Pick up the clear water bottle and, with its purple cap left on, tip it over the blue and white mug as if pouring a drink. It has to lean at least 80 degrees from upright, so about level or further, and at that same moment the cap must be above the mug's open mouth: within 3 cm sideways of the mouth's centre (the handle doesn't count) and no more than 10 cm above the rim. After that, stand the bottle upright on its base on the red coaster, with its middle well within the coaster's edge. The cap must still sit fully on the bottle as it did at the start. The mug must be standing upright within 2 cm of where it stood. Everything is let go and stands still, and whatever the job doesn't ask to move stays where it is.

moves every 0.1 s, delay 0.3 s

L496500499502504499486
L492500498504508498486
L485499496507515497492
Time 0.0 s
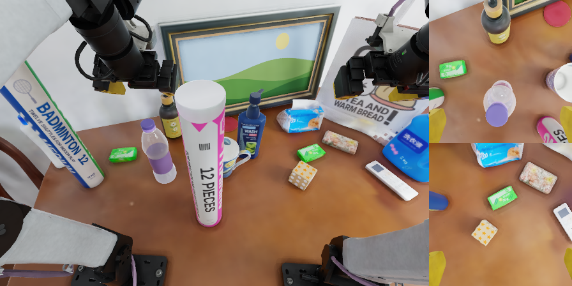C547 R577564340501591541600503492094 L463563346502588548600501494094

L482496495511521497500
L484495494514526497500
L489497495515530497500
L495500496516532496500
L499502496518532495500
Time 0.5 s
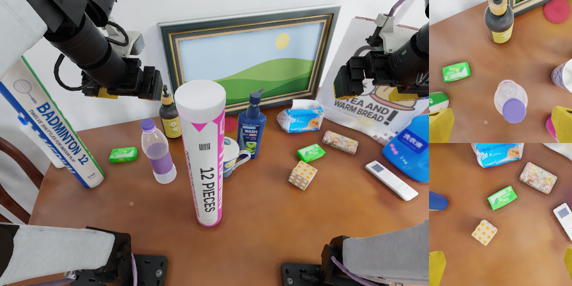C547 R577564340501591541600503492094 L455565343510585552599499483081

L504504495519532493500
L507505494521532492500
L511507494522531490500
L515510494523530489500
L517509495522527488500
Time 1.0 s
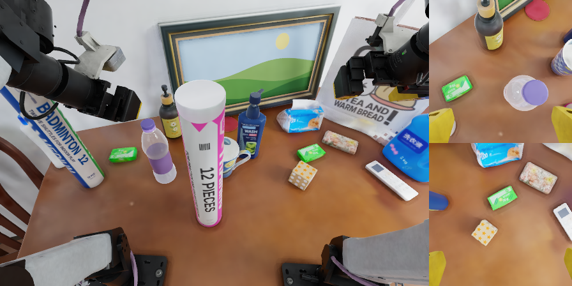C547 R577564340501591541600503492094 L449570339531575558590497457081

L518506496521524489500
L516502498520520491500
L514500498517516492500
L512499499515512493500
L510498499512510493500
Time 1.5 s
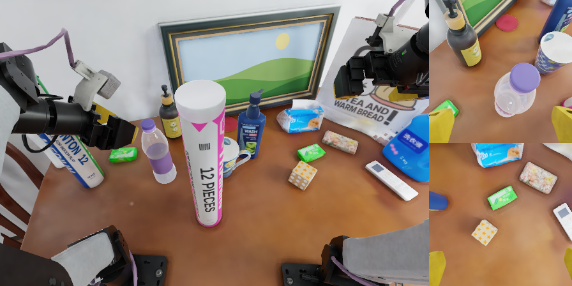C547 R577564340501591541600503492094 L452578336555560559576495435081

L509499499510508493500
L508500499509507493500
L507500499507506494500
L506499499506505495500
L505498499506504495500
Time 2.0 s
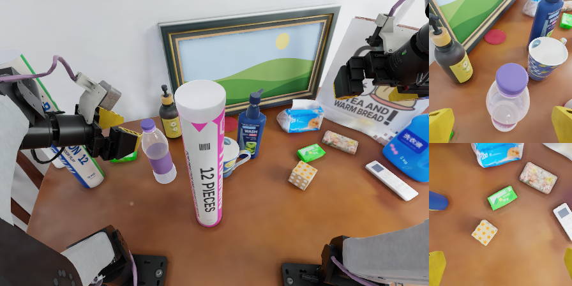C547 R577564340501591541600503492094 L454580335564549559568499427081

L505498499504503495500
L504497499503503495500
L504495500503502496500
L504495499502502496500
L503495499502501496500
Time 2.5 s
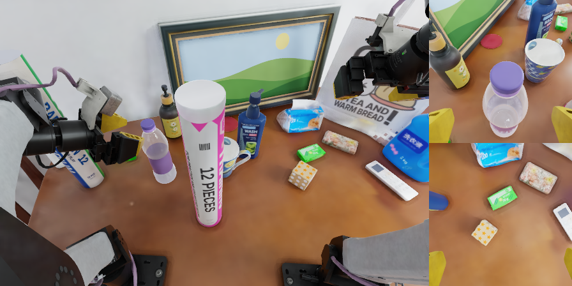C547 R577564340501591541600503492094 L455581335566547558566501425081

L503496499502501496500
L502498499501501497500
L502499499
L501501499
L501501499
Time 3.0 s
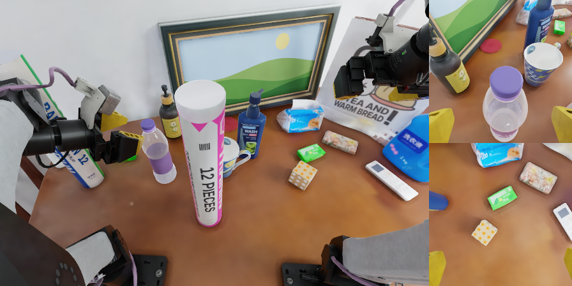C547 R577564340501591541600503492094 L455580336568543559565501424081

L500502499
hold
hold
hold
hold
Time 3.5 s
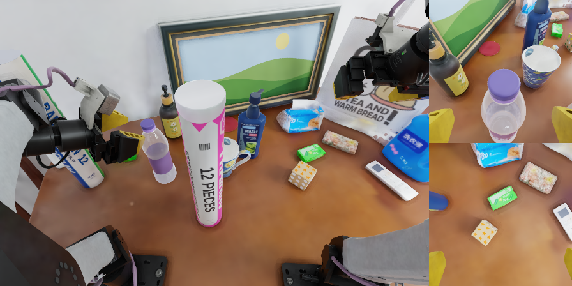C547 R577564340501591541600503492094 L456580335569543558564500424081

hold
L498503507501498502500
L496506514503496503500
L498510515503496503500
L500511515504497503500
L502512514503498504500
L502512514503498504500
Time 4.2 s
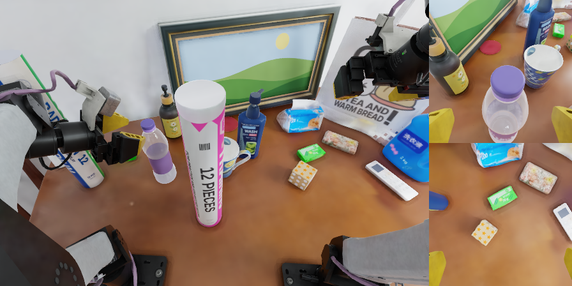C547 R577564340501591541600503492094 L455582337569542560566499425081

L502512514503498504500
L502512514504497505500
L502512515504497505500
L503511515505497505500
L504512513503498504500
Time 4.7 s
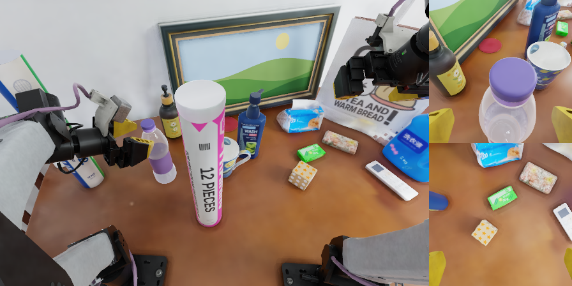C547 R577564340501591541600503492094 L458589339569541559566498425081

L506513509502499503500
L505510507501499503500
L503508506501499503500
L500504507502499503500
L499502507502499503500
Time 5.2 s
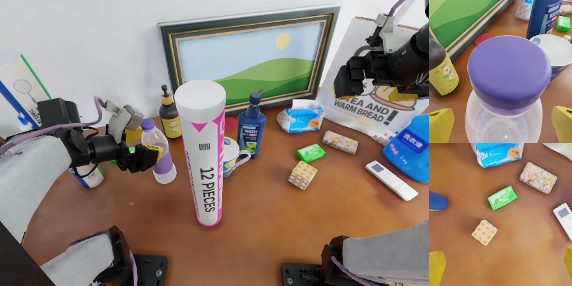C547 R577564340501591541600503492094 L462596340570542558565497424081

L499501506502499503460
L499500506502499504460
L499499505502499503460
L499500505502499503460
L499500505502499503460
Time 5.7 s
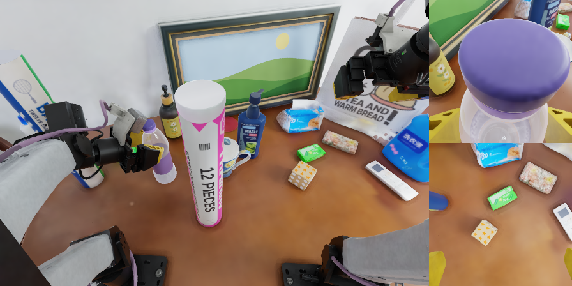C547 R577564340501591541600503492094 L463597341570542557564497424062

L500496500498499502490
L501492496494499500490
L501477502497499501490
L501462509501500502490
L502458513505502502490
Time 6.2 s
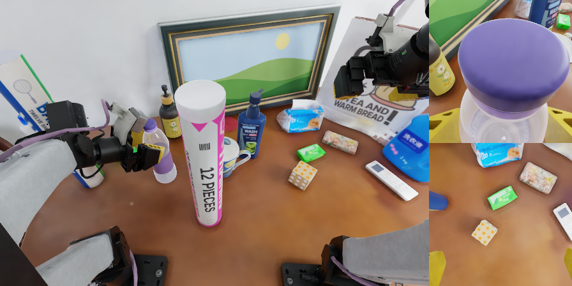C547 R577564340501591541600503492094 L463597341570543557565496424062

L503461515506503501490
L503475510504503500490
L504483506502503499490
L502486504502502499490
L501485503503501499490
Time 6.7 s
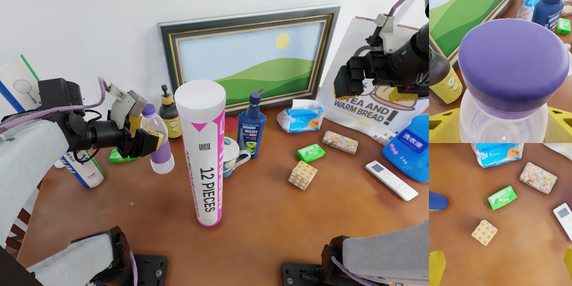C547 R577564340501591541600503492094 L464588344569545556563499423062

L501484503504501499490
L501484503505501500490
L501484503505501500490
L501486503504501499490
L501490501503501499490
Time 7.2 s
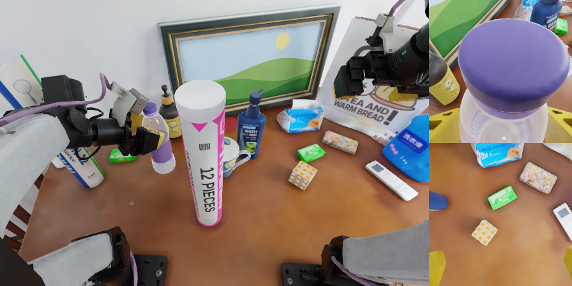C547 R577564340501591541600503492094 L464588345570546555563498422062

L501494500
L502496499
L502497499
L501497499
L501498499
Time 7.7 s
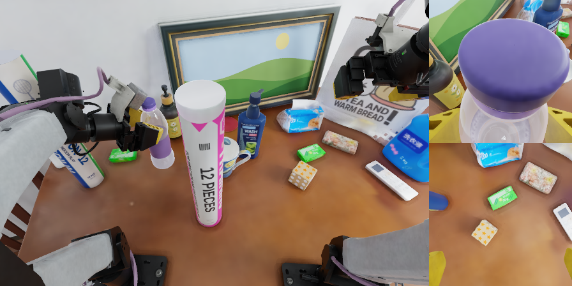C547 R577564340501591541600503492094 L464586345570545556563500422062

hold
hold
hold
hold
L504496506500502500490
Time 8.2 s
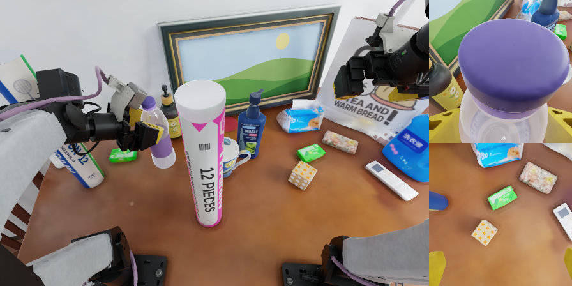C547 R577564340501591541600503492094 L464585345571543556562499422062

L508492511501504500490
L517490520503510503490
L524493526504514505490
L527494527509516508490
L525494525514516511490
L523493522519515513490
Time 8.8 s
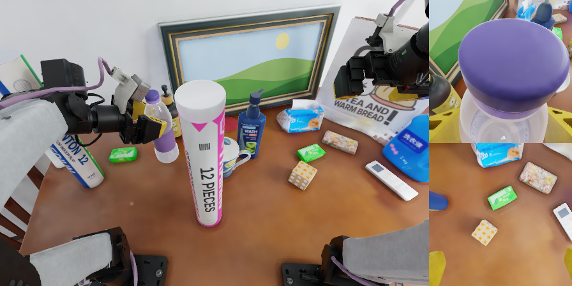C547 R577564340501591541600503492094 L469581349575543549555501416062

L522493522522514514490
L521495520524512514490
L519496519525511514490
L518497519526510514490
L518496520527509513490
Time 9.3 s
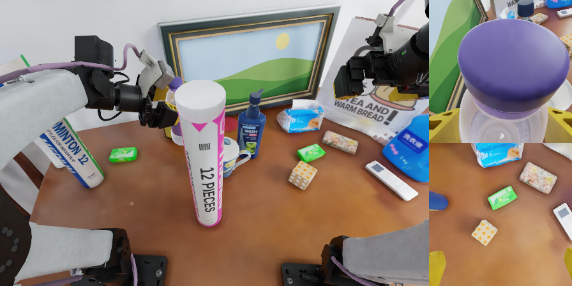C547 R577564340501591541600503492094 L482576355582543538531524408062

L518497520529508512490
L518498520530508511490
L517500520531507511490
L516504519531506510490
L515508517530504510490
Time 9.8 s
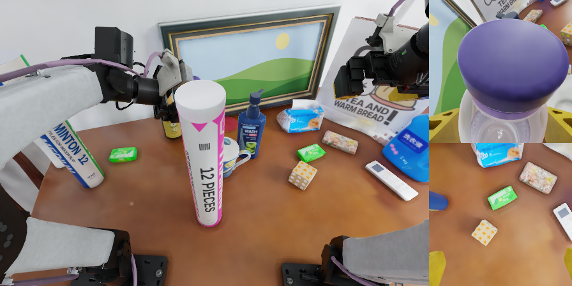C547 R577564340501591541600503492094 L491573357584540537514550414062

L514509517530503509490
L513507517532502508490
L512505518533501508490
L510503518534500507490
L508500518535498506490
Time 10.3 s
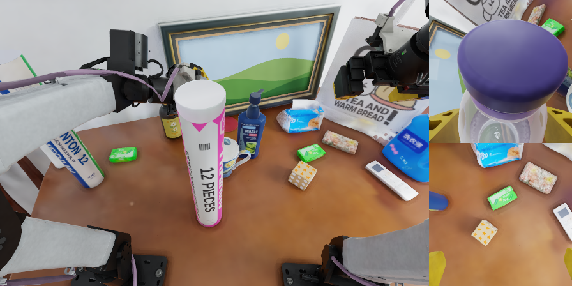C547 R577564340501591541600503492094 L498573359585535539500575433062

L505498518536496505490
L504496517536495505490
L502493517537494504490
L500492516537493503490
L498493515537492502490
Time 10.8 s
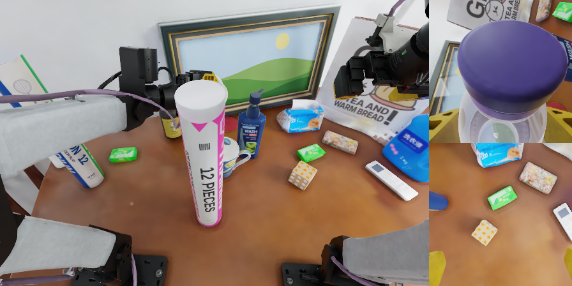C547 R577564340501591541600503492094 L503575361586524545493593465062

L497494513537491501490
L497500511533491501490
L497504509530491501490
L496510508520492501490
L496511507513492501490
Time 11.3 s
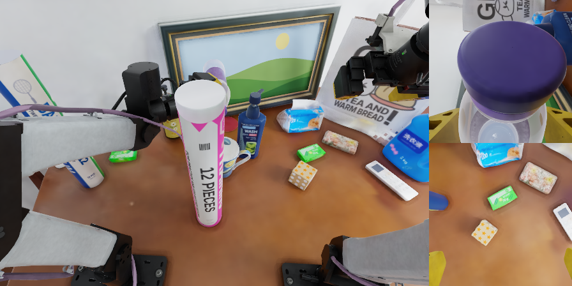C547 R577564340501591541600503492094 L504578362585510551490599497062

L495510507507492501490
L495510506505493501490
L495509506504493501490
L495511506503493501490
L495511506502493501490
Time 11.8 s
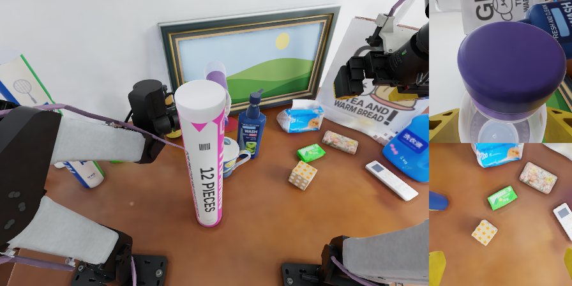C547 R577564340501591541600503492094 L504583362585508552488599504062

L495512506502493501490
L495512505502493501490
L495511505502493501490
L495510505503493501490
L495508506503494501490
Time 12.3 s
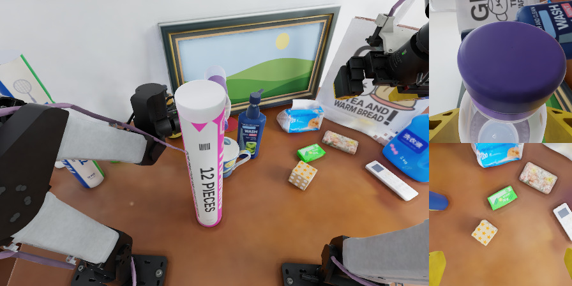C547 R577564340501591541600503492094 L504586362585510552487599501062

L495506506503494501490
L495504506504494501490
L494503506504493501490
L494503506504493501490
L494503506504493501490
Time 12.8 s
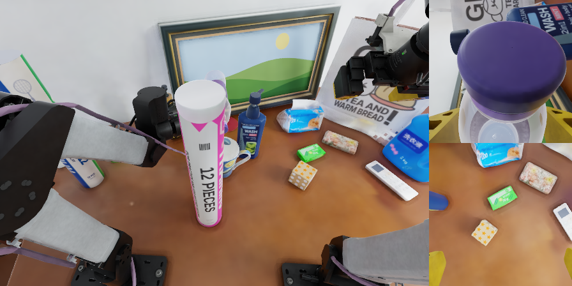C547 R577564340501591541600503492094 L504588362585512552487599499062

L495502506504494500490
L497500505503495500490
L498498503503497500490
L499497501
L500498500
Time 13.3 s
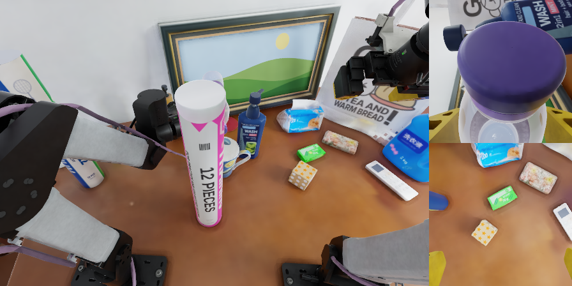C547 R577564340501591541600503492094 L503590363582512556486599500062

hold
hold
hold
hold
L501499498495499499490
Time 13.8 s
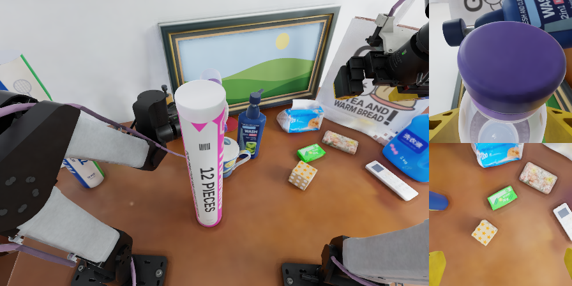C547 R577564340501591541600503492094 L503589363581511558486599502062

L502497497490498498490
L502493496483495497490
L501489496478492495490
L501486499475490494490
L500487502472489493490
L498491503470488492490
L496495503469487492490
L496495503469487492490
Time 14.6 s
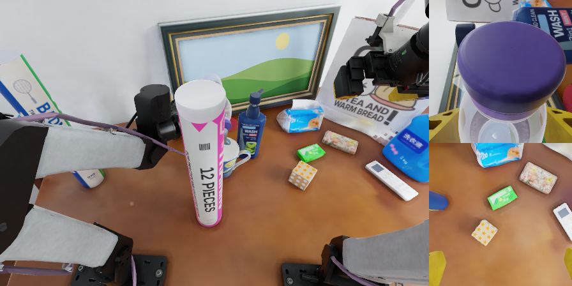C547 R577564340501591541600503492094 L505585361578518560491598482062

L496493504470487491490
L495490506472486490490
L495489506473486489490
L495488507473485488490
L496487509474485488490
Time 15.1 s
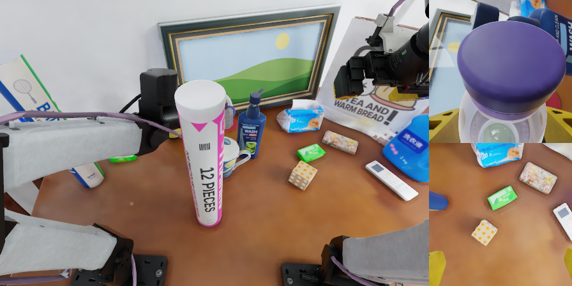C547 R577564340501591541600503492094 L505584363571532562505587450062

L496488511474485487490
L497492513474485486490
L498496514474485486490
L497496515474484485490
L498494518475484484490
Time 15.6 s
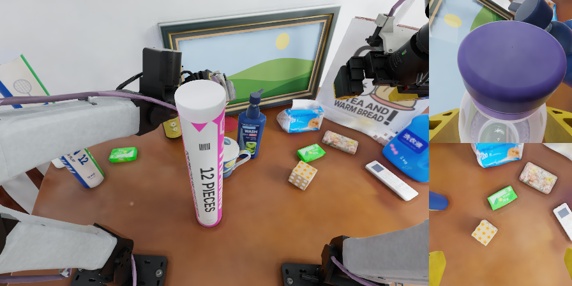C547 R577564340501591541600503492094 L504578367566538564527568432062

L498491519476484483490
L500491520477484482490
L500491521478484482490
L500493524478484481490
L500493527479483481490
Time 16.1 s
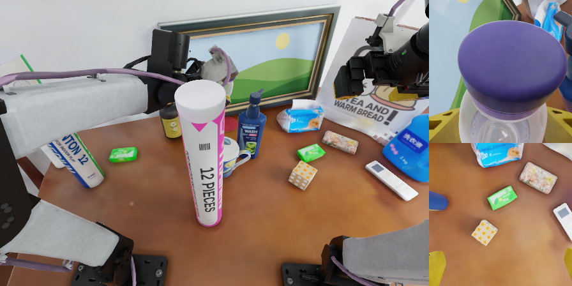C547 R577564340501591541600503492094 L506577374563544564551539423062

L502493532480482480490
L504494536482481480490
L506497540485480482490
L507500540488480485490
L504498531493485489490
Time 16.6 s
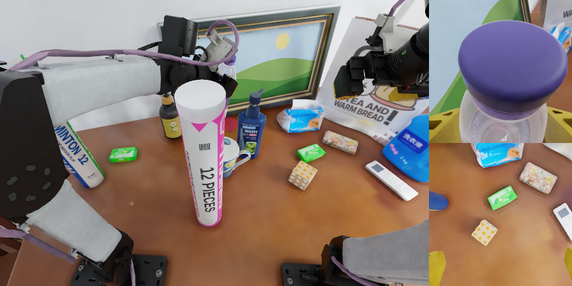C547 R577564340501591541600503492094 L509576384561545565568512428062

L503500525497488492490
L504500519500490494490
L506500519501492495490
L506500518501493496490
L503495515502495497490
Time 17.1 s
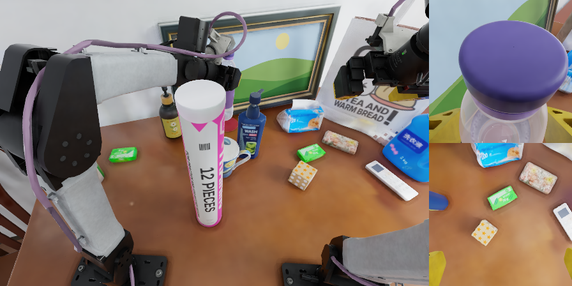C547 R577564340501591541600503492094 L510581395554547570580497441062

L502493512503496497490
L501492510503497497490
L502494509503497497490
L502499508502497497490
L502502506501498497490
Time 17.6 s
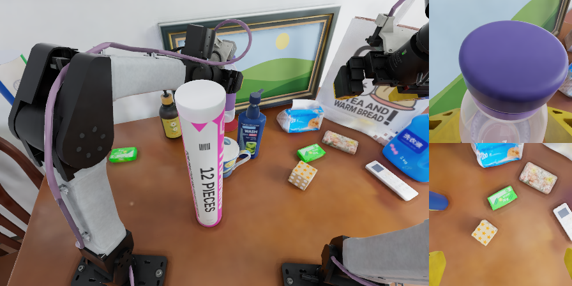C547 R577564340501591541600503492094 L511584398551546573583496444062

L501504505
L500507503
L500507503
L500506502
L500504502
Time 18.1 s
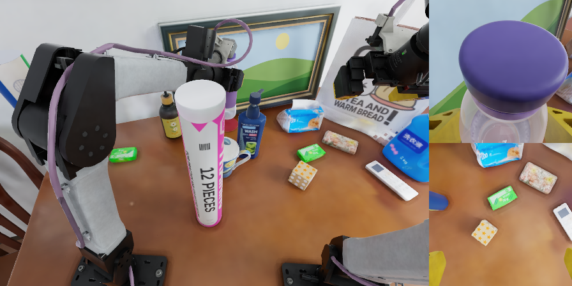C547 R577564340501591541600503492094 L511584400551544574583496445062

L500503502
L500503502
L500503502
L499503502
L499502501
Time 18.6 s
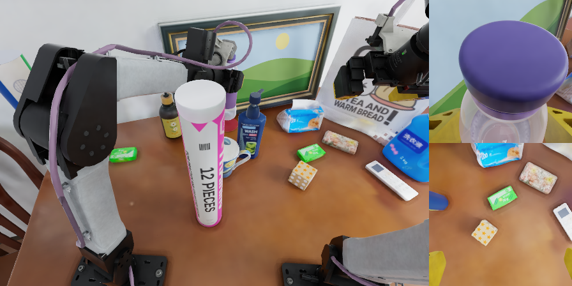C547 R577564340501591541600503492094 L512585400551543574584496445062

hold
hold
hold
L499507501
L499516500
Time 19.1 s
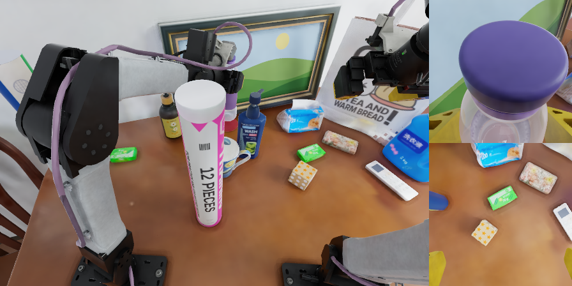C547 R577564340501591541600503492094 L512586400551544574584495446062

L500516500
L500519500
L500515501
L500509501
L500508501
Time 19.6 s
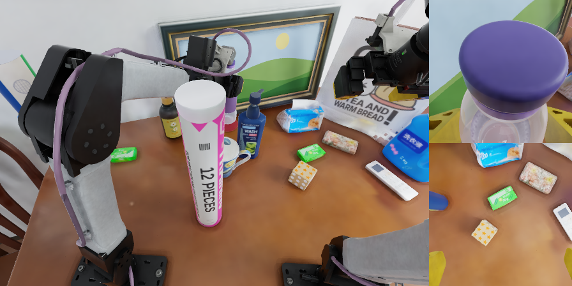C547 R577564340501591541600503492094 L512591400550545574584494446062

L500508502
L500507501
L499509501
L499510500
L499508500
